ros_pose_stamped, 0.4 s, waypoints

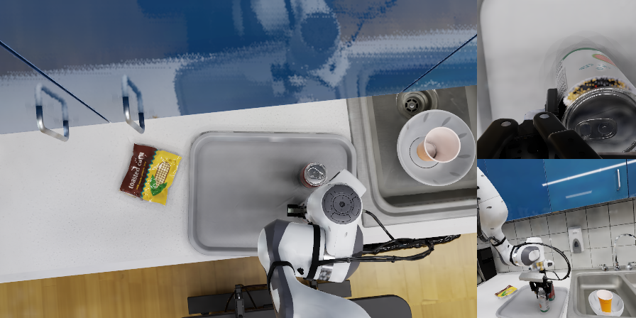R 409 -102 84, -4 1 -100, 13 99 1, 58. Camera 421 71 1372, 10 -1 -99, -11 -99 0
pose: {position: {x: 0.4088, y: -0.1021, z: 0.0845}, orientation: {x: -0.063, y: -0.998, z: -0.005, w: 0.021}}
gripper: {position: 0.0579}

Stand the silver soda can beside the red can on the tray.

pose: {position: {x: 0.4151, y: -0.1073, z: 0.0837}, orientation: {x: -0.058, y: -0.998, z: 0.006, w: 0.016}}
gripper: {position: 0.0878}
